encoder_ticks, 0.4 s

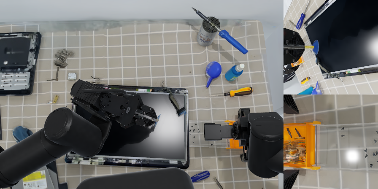R joints -35 -70 84 -130 10 66 45, 249 -334 1, 0 -14 -99, 100 -4 0, 108. L joints -24 31 -54 -128 152 -40 79, 290 -42 154, -9 -55 -83, 90 -40 17, 8. Camera 135 -14 1109, 23 -1 -97, -3 -100 0
1653,1249,3000,573,2159,2805,2564,108,1772,2398,1433,587,3780,1588,2941,8

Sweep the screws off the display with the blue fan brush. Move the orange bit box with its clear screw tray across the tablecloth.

1629,1210,2998,510,2171,2831,2604,108,1675,2517,1280,466,3645,1533,2957,0
